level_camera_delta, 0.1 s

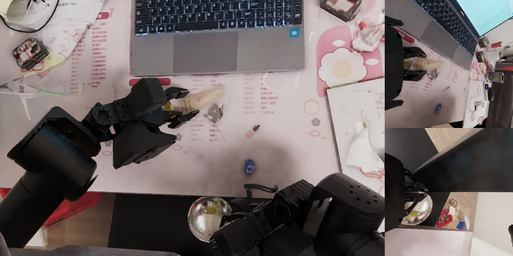R -163 855 -149, -73 56 -40, -48 0 88, 4. L -223 835 124, 58 76 28, 41 2 -91, 38. Camera 853, -24 97 9, 97 25 0

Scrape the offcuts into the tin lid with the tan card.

R505500500500500500496 L507499489500517501494
